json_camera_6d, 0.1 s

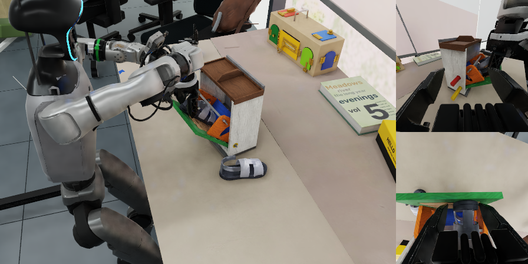R -30 -65 1021, 4 74 67, -46 -58 67, 58. L -53 -186 1085, 85 34 -40, -53 56 -63, 79. Camera 767, 0 -75 -67
{"right": {"position": [-0.030, -0.065, 1.021], "rotation": [-0.885, 0.337, -0.323, -0.465, -0.580, 0.669], "gripper": 0.058}, "left": {"position": [-0.053, -0.186, 1.085], "rotation": [-0.008, -0.750, -0.661, -0.529, 0.564, -0.634], "gripper": 0.079}}

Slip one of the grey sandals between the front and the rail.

{"right": {"position": [-0.030, -0.068, 1.019], "rotation": [-0.886, 0.336, -0.320, -0.463, -0.583, 0.668], "gripper": 0.058}, "left": {"position": [-0.053, -0.186, 1.085], "rotation": [-0.008, -0.751, -0.660, -0.528, 0.564, -0.635], "gripper": 0.080}}
